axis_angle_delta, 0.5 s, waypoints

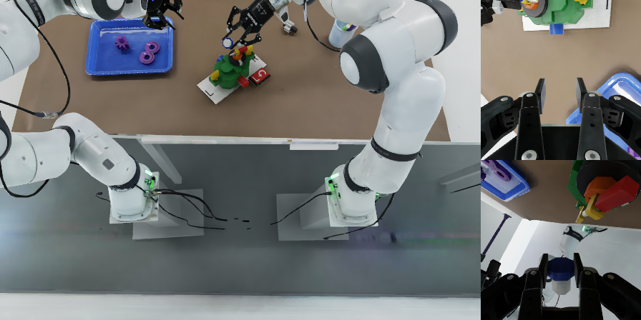R 396 48 188, -49 73 -46, -62 -67 -41, 34. L 411 211 261, 22 -36 -91, -60 69 -41, 37. Camera -281 14 1001, 31 -1 -95, 1 -100 1

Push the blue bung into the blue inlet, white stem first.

right position: 3.8 3.3 -2.9; rotation: 0.28 -0.71 0.65 20.9; gripper: 0.0
left position: -0.1 4.3 0.0; rotation: -0.89 0.41 -0.20 0.8; gripper: 3.7
